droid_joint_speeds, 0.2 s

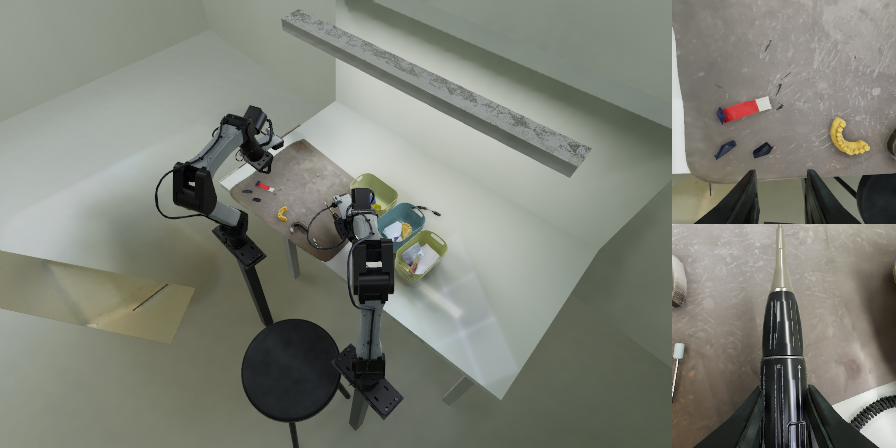R joints 49 115 80 -25 -16 -24, 286 83 70, 11 55 -83, 97 -23 -2, 24. L joints 26 65 60 -70 5 21, 205 392 170, 27 3 -96, 8 -100 -1, 29. Camera -263 -464 1207, 39 41 -82, 73 -68 0

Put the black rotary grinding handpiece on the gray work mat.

[0.28, 0.83, 1.25, -0.35, 0.24, 0.31, 0.86, 0.00, 0.00, 0.00, 0.00, 0.00, 0.00, 0.70]
